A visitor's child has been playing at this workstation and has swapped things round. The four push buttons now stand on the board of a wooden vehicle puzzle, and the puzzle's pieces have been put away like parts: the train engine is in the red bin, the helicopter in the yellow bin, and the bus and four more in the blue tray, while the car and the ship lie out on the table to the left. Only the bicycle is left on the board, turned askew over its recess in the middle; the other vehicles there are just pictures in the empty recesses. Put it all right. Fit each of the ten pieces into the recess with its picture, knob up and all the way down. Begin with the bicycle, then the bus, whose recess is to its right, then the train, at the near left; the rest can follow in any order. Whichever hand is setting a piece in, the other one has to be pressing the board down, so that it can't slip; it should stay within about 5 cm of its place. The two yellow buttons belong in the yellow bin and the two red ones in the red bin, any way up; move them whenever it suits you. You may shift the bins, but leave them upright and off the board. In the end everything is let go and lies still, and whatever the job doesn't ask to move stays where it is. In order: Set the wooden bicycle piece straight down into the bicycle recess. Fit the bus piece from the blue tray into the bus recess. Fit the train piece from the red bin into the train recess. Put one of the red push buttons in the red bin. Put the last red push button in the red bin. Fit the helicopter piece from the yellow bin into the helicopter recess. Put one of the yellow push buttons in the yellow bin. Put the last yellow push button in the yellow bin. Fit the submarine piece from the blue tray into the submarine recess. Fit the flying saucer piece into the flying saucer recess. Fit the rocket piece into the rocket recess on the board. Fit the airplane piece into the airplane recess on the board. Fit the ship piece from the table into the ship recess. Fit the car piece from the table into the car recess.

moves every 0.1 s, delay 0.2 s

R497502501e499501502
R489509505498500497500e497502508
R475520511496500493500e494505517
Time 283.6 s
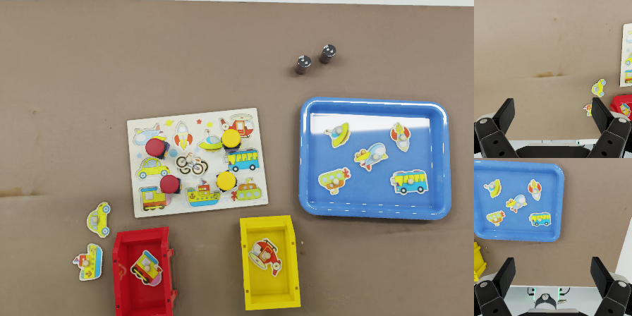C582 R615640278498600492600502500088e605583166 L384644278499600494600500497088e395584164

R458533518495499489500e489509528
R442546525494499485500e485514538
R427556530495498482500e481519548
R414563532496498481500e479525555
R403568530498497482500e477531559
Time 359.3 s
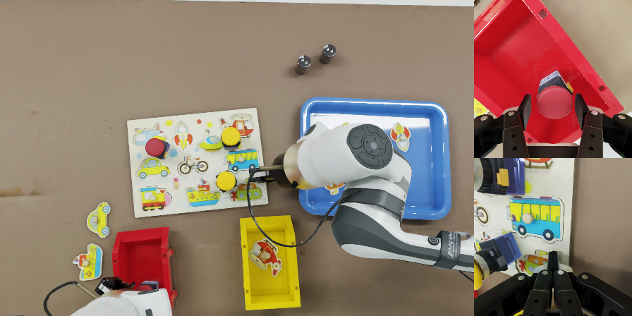C582 R515718268458590495590543510001e645643212 L457705207500600500583500444054e392584123

R499516500 L497457523
R499516500 L495469535
R499516500 L494483543
R499516500 L494493548
R499516500 L497499551498501503500
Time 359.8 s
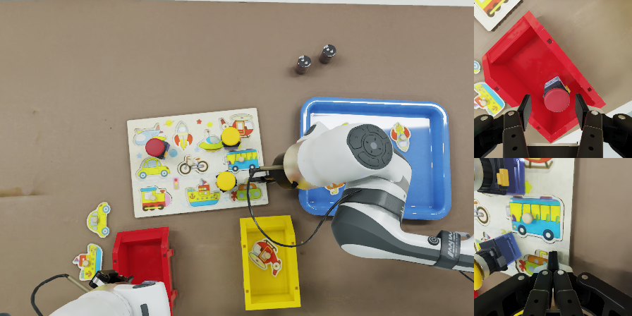C582 R515718268458590495590543510001e645643212 L458692215503600502583499444054e393584124

R499516500 L500502554498501503500
R499516500 L502503557498501502500
R499516500 L502503558498501502500
R499516500 L502502558499501502505
R499516500 L501502558499502503505
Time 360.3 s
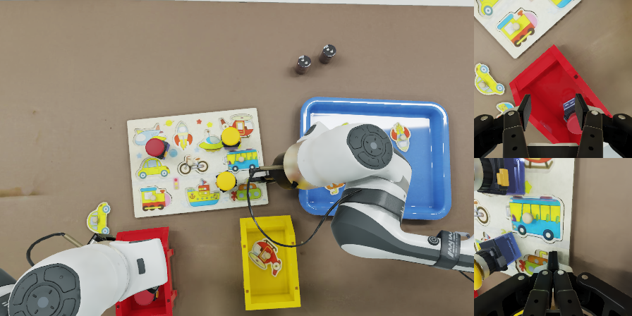C582 R515718268458590495590543510001e645643212 L458691230502600501583499445054e398582134

R499516500 L501502558499502503505
R499516500 L501501558499502503500
R499516500 L500501557499501503500
R499516500 L499501557499501503500
R499516500 L498501556499501503500
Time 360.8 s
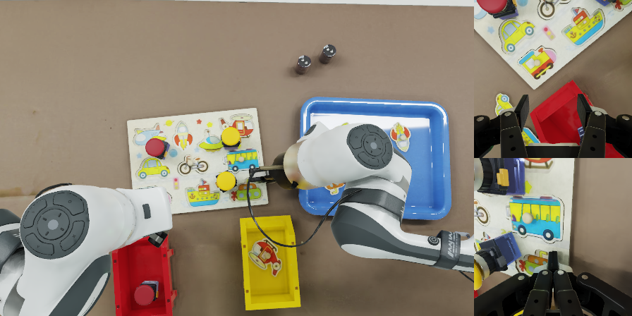C582 R515718268458590495590543510001e645643212 L459692250503600501583498445059e403583152

R499516500 L498501556499501504500
R499516500 L497502556498501504500
R499516500 L497502555498502504500
R499516500 L497502542498502504500
R499516500 L496507537499501504500
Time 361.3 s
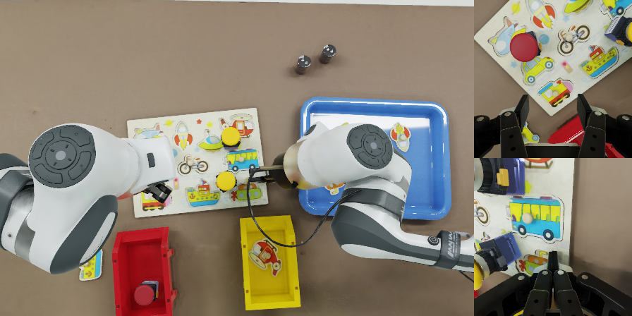C582 R515718268458590495590543510001e645643212 L460692268504600501583498445059e407586166

R499516500 L496510531499501504500
R499516500 L495512528499501504500
R499516500 L494510524500501504500
R499516500 L493511520500501504500
R499516500 L493511515500502504500
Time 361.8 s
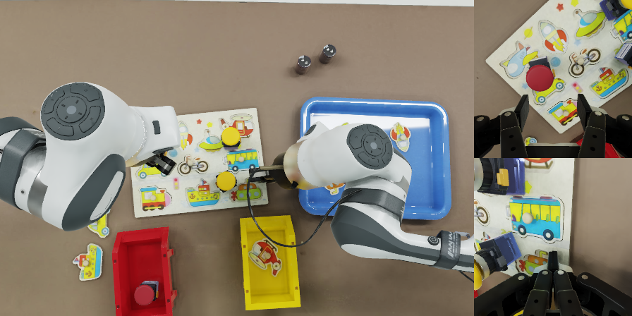C582 R515718268458590495590543510001e645643212 L461695277504600500583497445059e409589175

R499516500 L493511512500502504500
R499516500 L493511511501501504500
R499516500 L493511512501501503500
R499516500 L493510512501501503500
R499516500 L493511511501501503500
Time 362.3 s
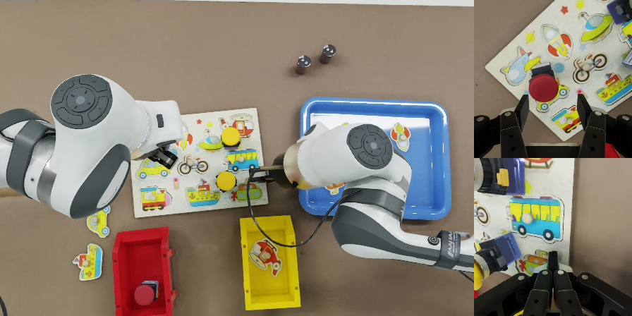C582 R515718268458590495590543510001e645643212 L461699280503600499583497444059e410591179

R499516500 L493508510501501503500
R499516500 L493505510501501503500
R499516500 L493503509501501504500
R499516500 L493501509501501504500
R499516500 L493501509501501503500
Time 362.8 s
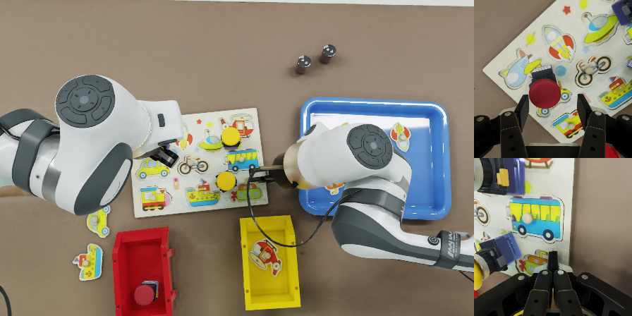C582 R515718268458590495590543510001e645643212 L461701280503600499583497445059e411592181

R499516500 L493501509501501503500
R499516500 L495501507501501503500
R499516500 L497501504
R499516500
R499516500
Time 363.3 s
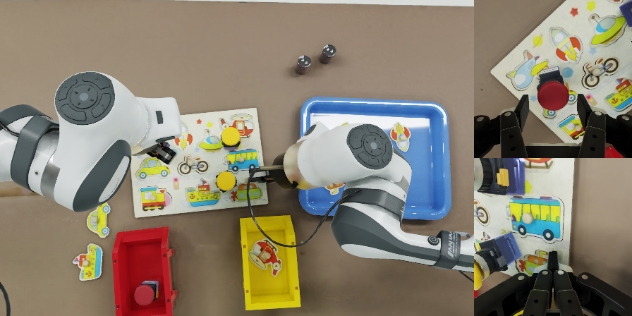C582 R515718268458590495590543510001e645643212 L459702283501600500583499444059e411592181

R499516500 L500499498
R499516500 L500499498
R499516500 L499499499
R499516500
R499516500
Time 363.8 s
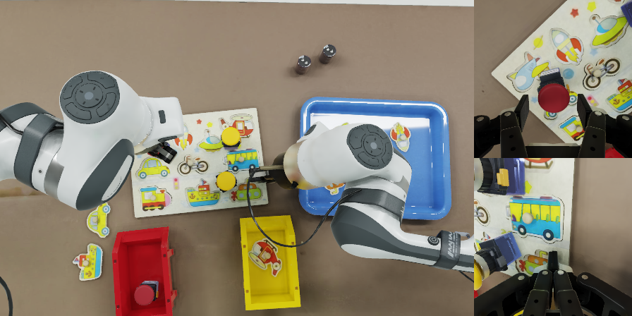C582 R515718268458590495590543510001e645643212 L460702283500600500582500443059e411593182

R499516500
R499516500
R499516500 L500503499
R499516500 L499506499
R499516500 L499510499
R499516500 L499513499
R499516500 L499515499
R499516500 L499515499
R499516500 L500512500
R499516500 L500508500
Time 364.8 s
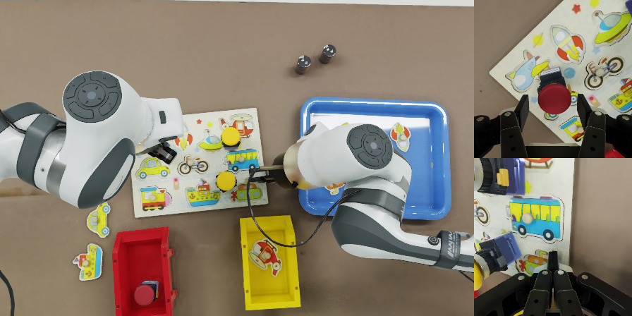C582 R515718268458590495590543510001e645643212 L459704282500600499582500443059e412593183

R499516500 L500505500
R499516500 L500504500
R499516500 L500503500502499499460
R499516500 L500503500502499499460
R499516500 L499503499501499499460
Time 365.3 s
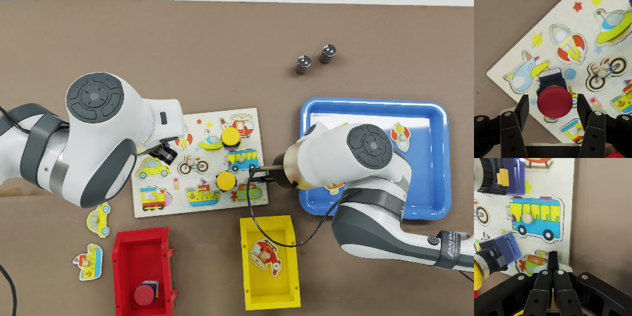C582 R515718268458590495590543510001e645643212 L459706282500600499582500443057e412594184

R499516500 L499502498501500500460
R499516500 L499502498501500500460
R499516500 L499502498501500500460
R499516500 L499502498
R499516500 L499502498
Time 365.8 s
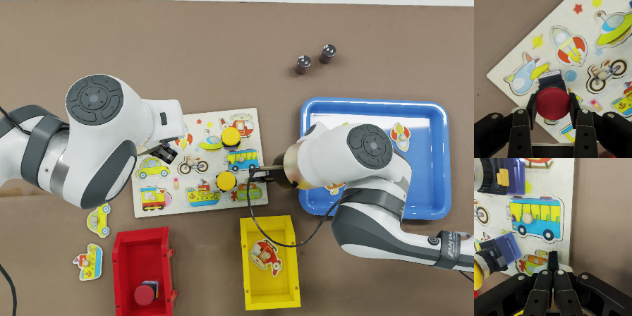C582 R515718268458590495590543510001e645643212 L459706283500600500582500443040e412594183

R499516500 L499502498
R499516500 L499502498
R499516500 L499490498
R499516500 L499478498
R499516500 L499463494
R499516500 L498450490
R499516500 L497450477
R499516500 L497457465
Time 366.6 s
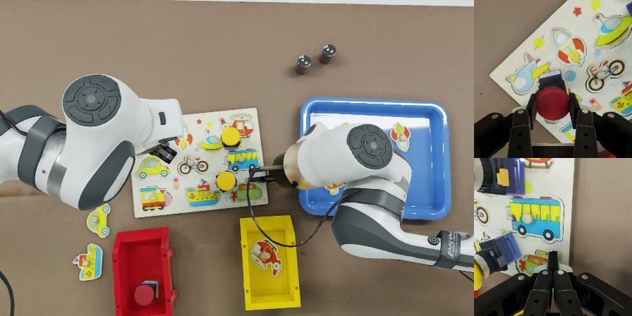C582 R515718268458590495590543510001e645643212 L459703283500600501582500443040e411593182

R499516500 L497468454
R499516500 L497477446
R499516500 L496481442
R499516500 L496481440498499498490
R499516500 L497481440498499498490
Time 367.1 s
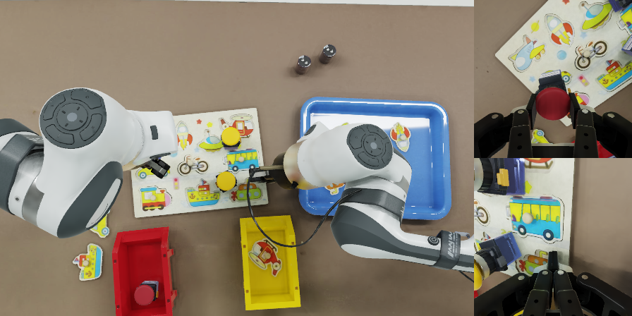C582 R515718268458590495590543510001e645643212 L458691274499600502582502443040e408587171

R499516500 L497480441498499498490
R499516500 L497480441
R499516500 L497480441
R499516500 L497482441
R499516500 L497483441
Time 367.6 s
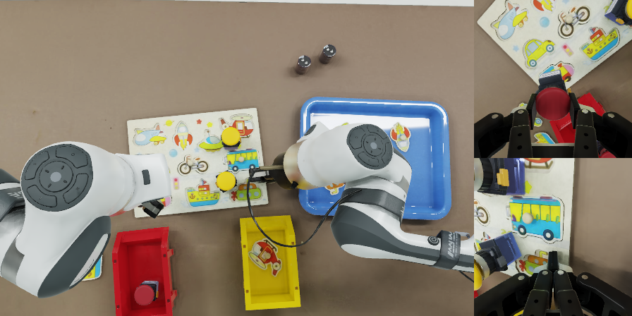C582 R515718268458590495590543510001e645643212 L456687255498600501582502443040e403583154

R499516500 L497486440
R499516500 L497489440
R499516500 L497491444
R499516500 L497492449
R499516500 L498493455
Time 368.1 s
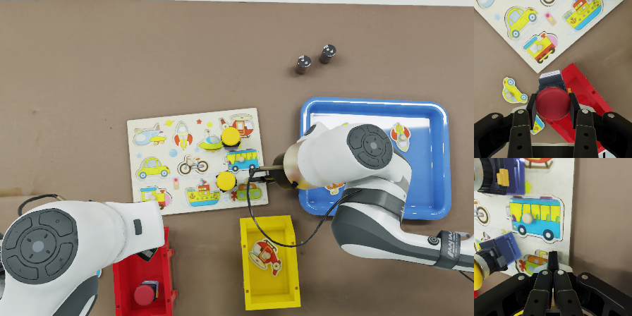C582 R515718268458590495590543510001e645643212 L455684238499600501582501443040e398582140

R499516500 L499493459
R499516500 L500499466
R499516500 L500505470
R499516500 L501504478
R499516500 L502501484
